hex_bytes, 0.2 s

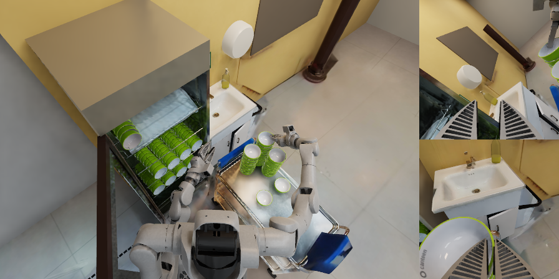R 415 1237 810, -34 70 62, 92 10 39, 9. L 8 1062 629, 40 14 90, 54 76 -36, 34. Camera 1568, 0 84 54, 100 0 0

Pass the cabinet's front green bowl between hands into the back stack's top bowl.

8048007FF800800800B34800800800800800800B26
